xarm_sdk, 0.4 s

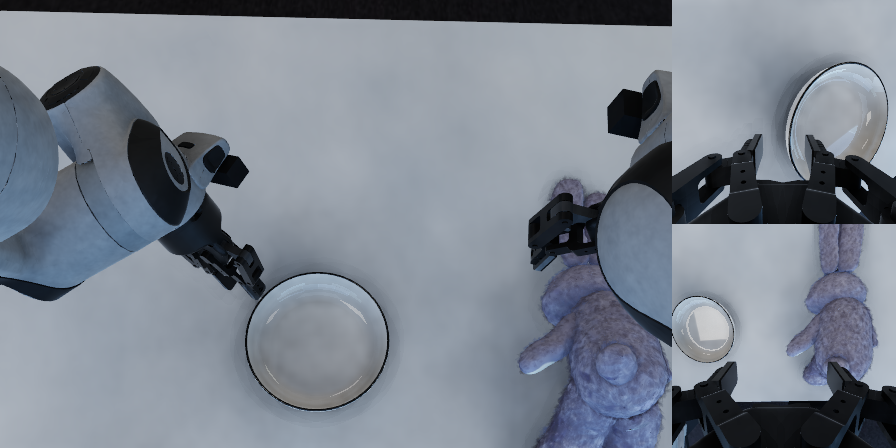R 354 -214 288, -1 15 -99, 0 -99 -15, 82. L 377 143 72, -16 -41 -90, -32 -84 44, 40. Camera 67 -24 880, 45 7 -89, 15 -99 0
right.set_servo_cartesian([353.8, -213.7, 288.3, -171.6, 0.4, -0.2])
right.set_gripper_position(823)
left.set_servo_cartesian([377.2, 143.3, 72.3, 153.9, 0.1, -20.6])
left.set_gripper_position(400)

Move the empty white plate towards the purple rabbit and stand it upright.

right.set_servo_cartesian([354.3, -213.8, 289.0, -171.6, 0.3, -0.2])
right.set_gripper_position(824)
left.set_servo_cartesian([379.6, 166.5, 154.6, 154.0, 0.3, -19.7])
left.set_gripper_position(846)
